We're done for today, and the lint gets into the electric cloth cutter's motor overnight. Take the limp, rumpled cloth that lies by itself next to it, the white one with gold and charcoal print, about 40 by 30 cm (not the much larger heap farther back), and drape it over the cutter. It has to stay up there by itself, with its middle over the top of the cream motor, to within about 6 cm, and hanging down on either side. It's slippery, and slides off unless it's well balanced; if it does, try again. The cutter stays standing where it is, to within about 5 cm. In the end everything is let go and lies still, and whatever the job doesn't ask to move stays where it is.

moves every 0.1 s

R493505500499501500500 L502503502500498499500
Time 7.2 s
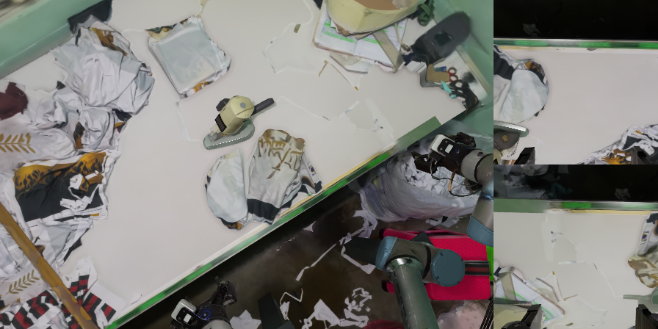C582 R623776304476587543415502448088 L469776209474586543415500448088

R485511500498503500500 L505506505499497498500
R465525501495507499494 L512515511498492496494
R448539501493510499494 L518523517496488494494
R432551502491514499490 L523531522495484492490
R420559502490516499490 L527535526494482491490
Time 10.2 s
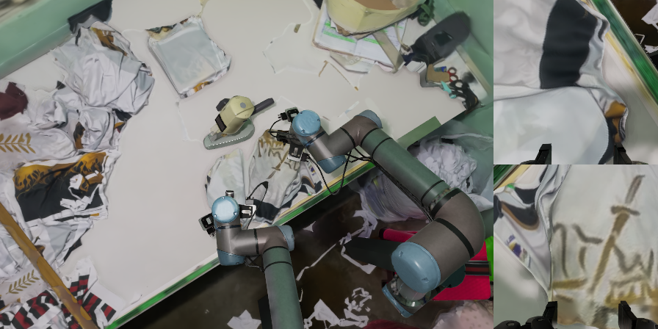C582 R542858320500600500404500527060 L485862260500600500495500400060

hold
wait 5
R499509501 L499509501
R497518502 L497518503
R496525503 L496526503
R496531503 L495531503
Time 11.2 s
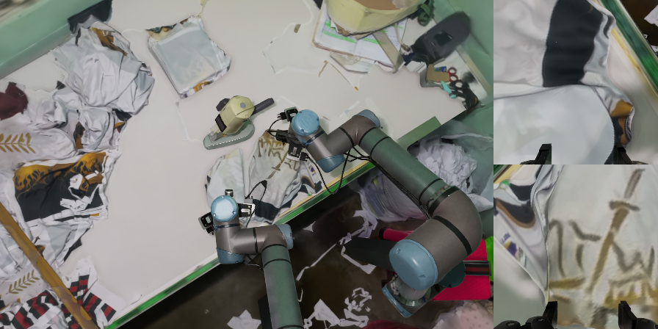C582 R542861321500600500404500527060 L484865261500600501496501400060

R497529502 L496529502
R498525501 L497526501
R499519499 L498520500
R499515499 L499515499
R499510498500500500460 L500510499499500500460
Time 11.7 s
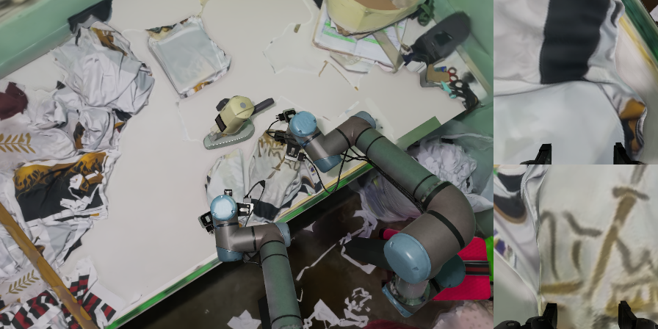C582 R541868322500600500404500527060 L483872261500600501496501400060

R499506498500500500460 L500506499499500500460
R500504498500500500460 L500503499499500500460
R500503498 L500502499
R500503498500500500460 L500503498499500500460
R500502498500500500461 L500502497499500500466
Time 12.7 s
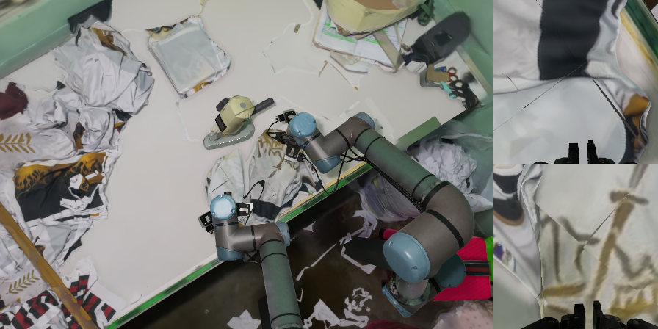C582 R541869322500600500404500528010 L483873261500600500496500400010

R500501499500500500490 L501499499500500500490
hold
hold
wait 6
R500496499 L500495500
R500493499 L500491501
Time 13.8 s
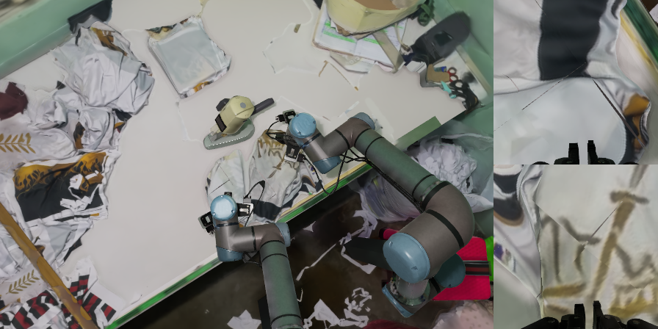C582 R541869322500600500404500528010 L483872261500600500496500400010

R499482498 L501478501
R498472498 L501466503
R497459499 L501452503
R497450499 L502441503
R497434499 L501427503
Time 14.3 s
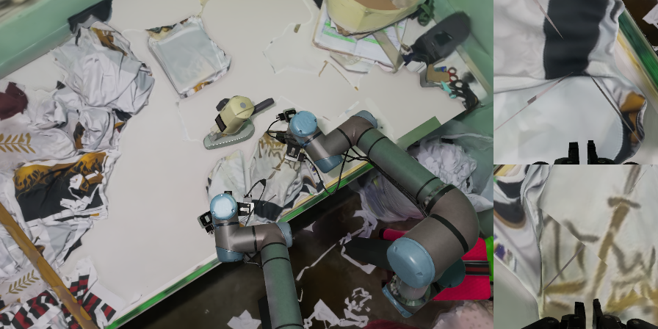C582 R541861321500600500404500528008 L484861261500600499496499400008

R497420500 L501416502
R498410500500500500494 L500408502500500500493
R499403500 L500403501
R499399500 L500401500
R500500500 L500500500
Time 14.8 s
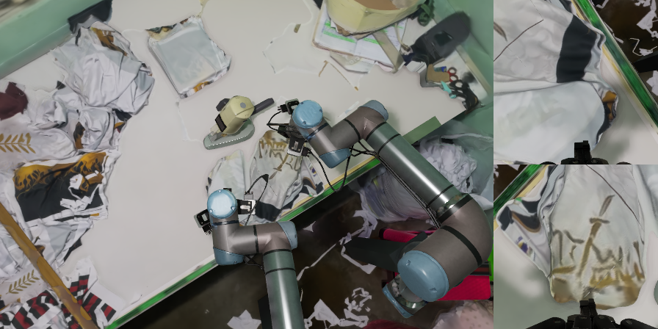C582 R540836321500600500404501528000 L484835262500600499496499400000

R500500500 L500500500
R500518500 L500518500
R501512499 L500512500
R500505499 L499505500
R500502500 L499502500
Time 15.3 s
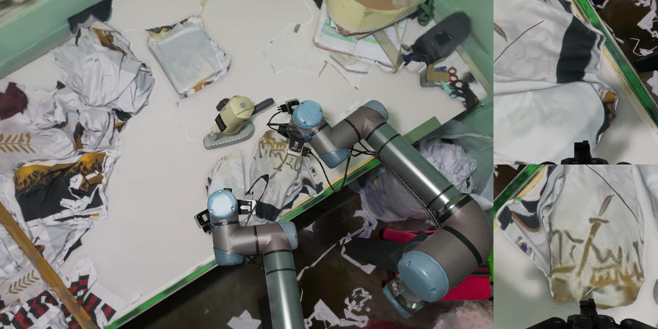C582 R540838321500600500404500528000 L484837262500600499496499400000

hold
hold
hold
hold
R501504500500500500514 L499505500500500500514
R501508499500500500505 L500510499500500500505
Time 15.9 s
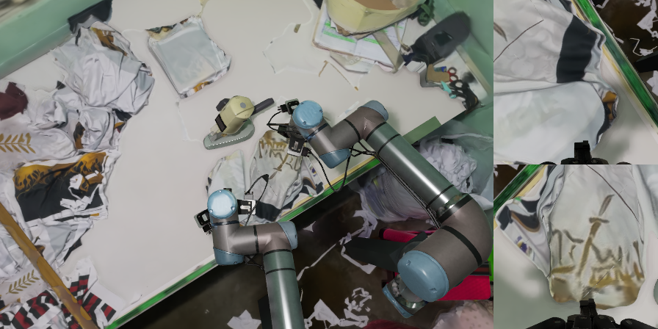C582 R540839321500600500404500528000 L484838262500600499496499400000

R502520499500500500518 L500524498500500500518
R503530499500500500518 L501536497500500500518
R504539498500499500527 L502547496500500500522
R504546498500499500522 L502554496500500500526
R505550498500499500537 L502559495500500500533
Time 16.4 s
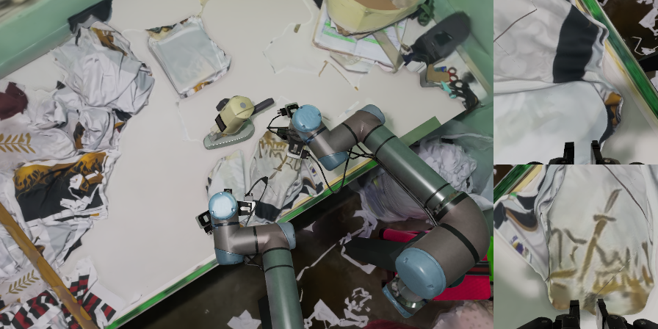C582 R541846321500600500404500528019 L484847261500600499496499400018

R505552498500500500529 L502561495500500500530
R505551498500500500535 L503561495500500500531
R505550499500500500527 L503559496500500500527
R504542499500500500521 L503549497500500500516
R503534500500500500512 L502539498500500500512
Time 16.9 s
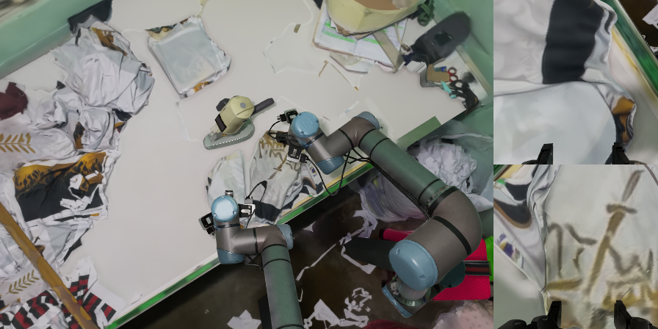C582 R542862320500600500404500527053 L484865260500600499496499400058

R502527500500500500507 L502529498
R502522500 L501523499
R501517500 L501517499
R501513500 L501513500
R501508501500500500460 L501509500500500500460
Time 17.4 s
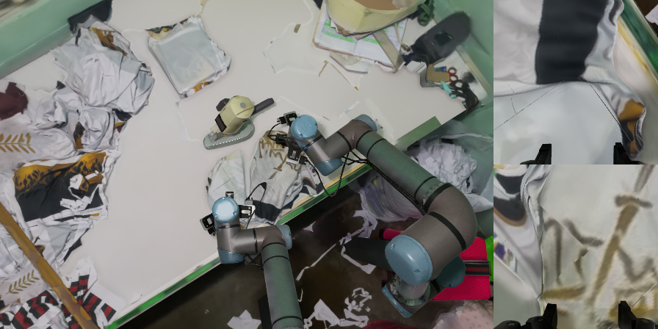C582 R542869320500600500404500527060 L484873259500600500496500400060

R501505501500500500460 L501505500500500500460
R501503501500500500460 L501503500500500500460
R501502500 L501502500
R501501500499500500460 L501502497499500500460
R501501500499500500461 L502501498499500500465
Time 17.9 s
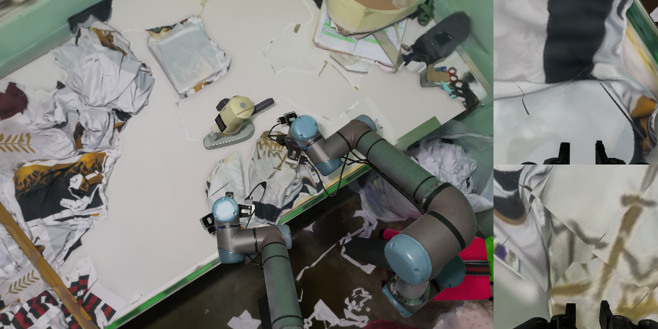C582 R542870320500600500404500527025 L484873260500600501496501400026

R501501500499500500475 L501499498499501500474
R501501500500500499480 L500497498499501500478
R500501500500500500483 L500495497499501500488
R500500501500500500490 L500495497499501500490
R500500501500500500490 L500495498499501500490
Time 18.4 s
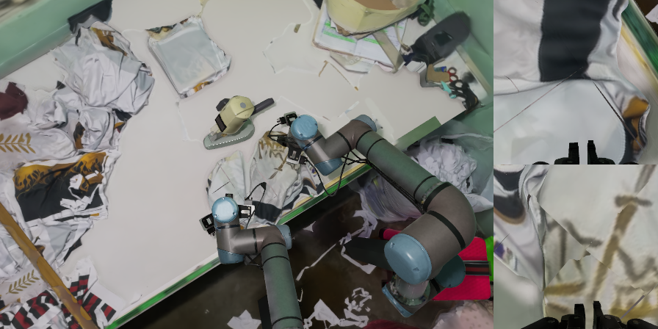C582 R543870320500600500404500527010 L484872259500600500496500400010

R500500501500500500490 L500496499500500500490
L500497499
L500498499
L500498499
hold
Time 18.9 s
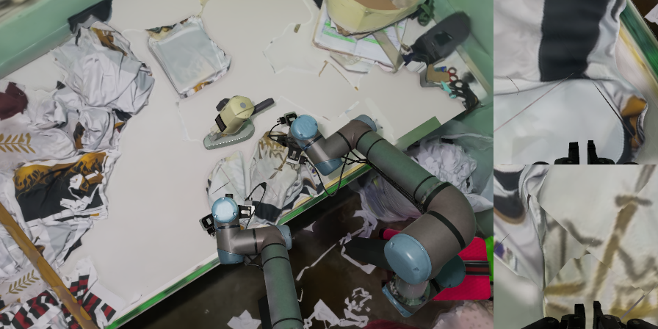C582 R543870320500600499404500527010 L484871259500600500496500400010

hold
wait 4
R500495501 L501496500
R500491500 L501492501
R499479500 L501479501
R498467499 L502468503
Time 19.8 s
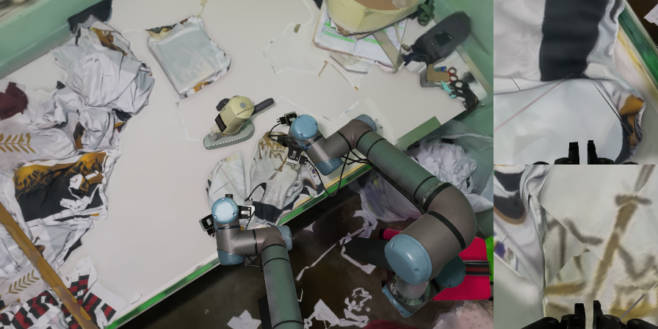C582 R543869320500600499404501527010 L484869259500600500496500400010

R497452500 L502453504
R497441499 L503441504
R497427500 L503427504
R498416500 L502417503
R498407500 L502409502
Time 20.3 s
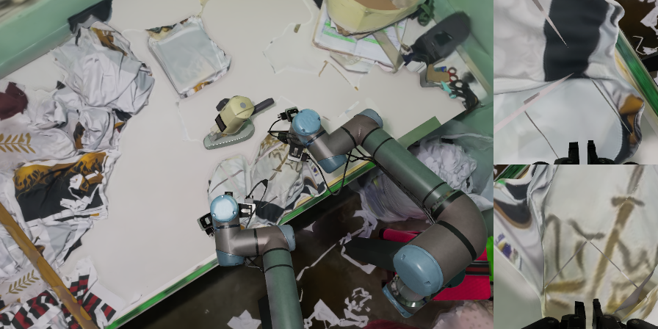C582 R542851319500600499404501527010 L484851260500600500496500400010

R499402500 L501405502
R500400500 L501403501
R500399500 L501401501
R500398500 L501401501
R500398500 L501400501
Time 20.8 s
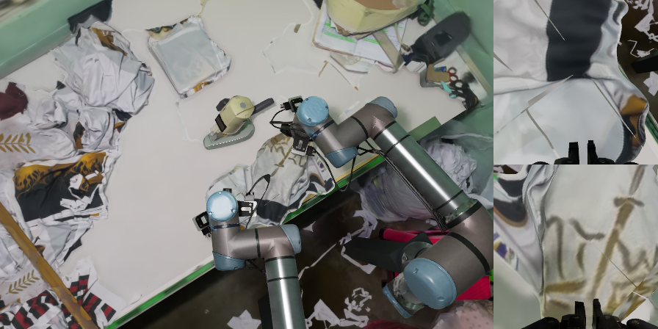C582 R542823319500600499404501527010 L484822260500600500496500400010

R500398500 L501400501
R500398500 L501400501
R501403500 L501406500
R501409500 L501412500
R501428500 L501430500
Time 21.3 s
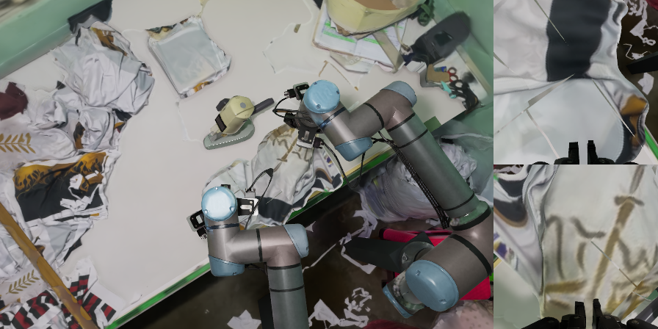C582 R541794319500600499404500527009 L484794260500600500496500400010

R501445500 L501446500
R501464500 L501466501
R500478500 L501480501
R500487500 L501489502
R500493500 L501495502
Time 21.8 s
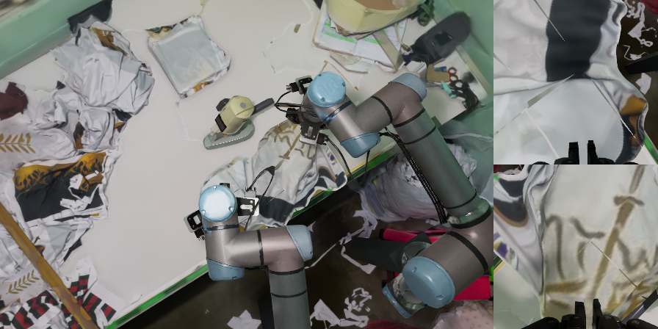C582 R541784319500600499404500527009 L484783260500600500496500400010

R500496500 L501498502
R500497500 L501499502
R500498501
hold
hold
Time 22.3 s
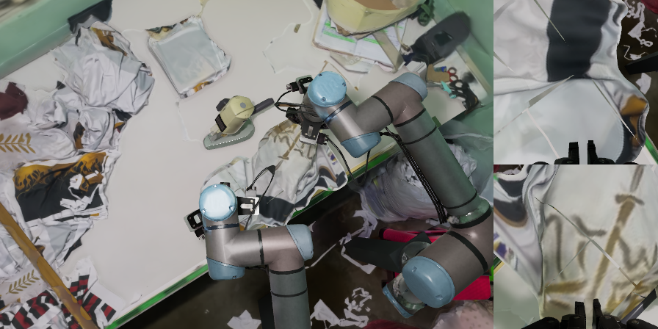C582 R541782319500600499404500527009 L485783260500600500496500400010

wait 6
R499498503501500500491 L498499504
R498496507502500501491 L496498508501501501490
R493491518504501502491 L490495520504502503490
R489485528507502504491 L485493531506502504490
R484478543510503506491 L477489547510503506490
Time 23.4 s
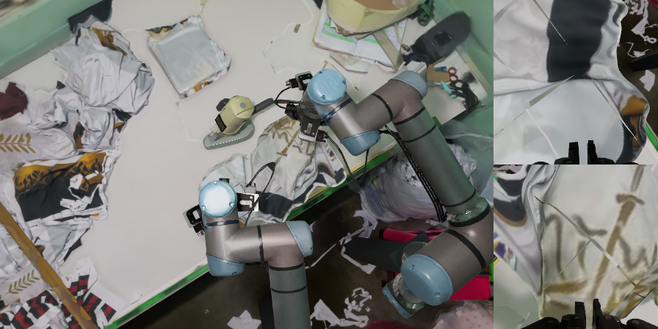C582 R540781323499600502404498527009 L483782265498600502495502400010

R479472554513504508491 L470487560513504508490
R475472563514504509491 L465487571514504509490
R472473569515504509491 L460489578515504509490
R470480572514504509491 L458493581514504509490
R468485573514504508491 L456498583513504508490
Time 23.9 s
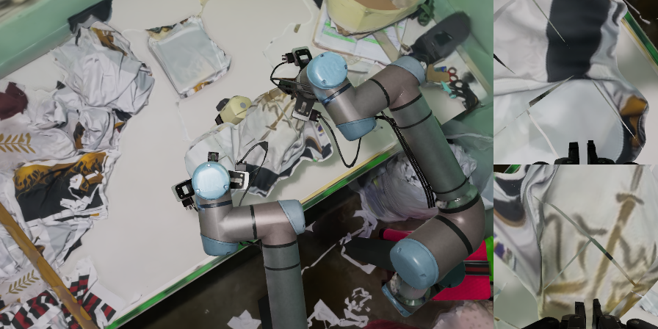C582 R533774341491598517406486530009 L473779286491598517490516402010

R468492572513504508491 L455503583513504508490
R467498572513504507491 L454508583513504508490
R471511564509504505491 L459519573509504505490
R475523557506504503491 L464528563505503503490
R482536542500503500491 L473537545500502500490
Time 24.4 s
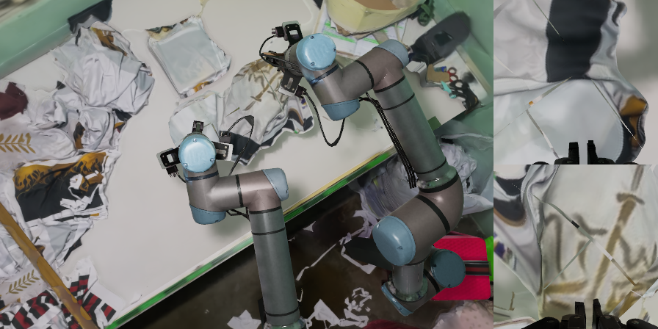C582 R524775361486595528408477532009 L462782309486595528485525404010

R488545530496502498491 L481543530496501498490
R493551520493501497491 L487548518493501497490
R496555513492500496491 L491550509492500496490
R498557509491500496491 L493552504491500495490
R499557507491500495491 L495552502491500495490
